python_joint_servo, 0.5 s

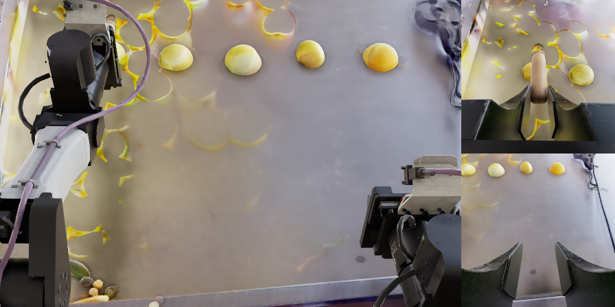R joints -5 80 32 35 -5 -1, 412 -228 149, 98 1 -22, 1 -100 0, 48. L joints -1 149 121 17 0 0, 723 195 109, 98 -2 -19, -2 -100 0, 23. Camera -1 1 852, 57 -2 -82, -1 -100 2
right.servo_j([-0.080, 1.391, 0.557, 0.615, -0.083, -0.017])
right.gripper.move(0.048)
left.servo_j([-0.019, 2.604, 2.107, 0.304, 0.004, -0.002])
left.gripper.move(0.023)

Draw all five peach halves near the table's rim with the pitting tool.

right.gripper.move(0.047)
left.servo_j([0.001, 2.892, 2.612, 0.035, 0.002, 0.000])
left.gripper.move(0.000)
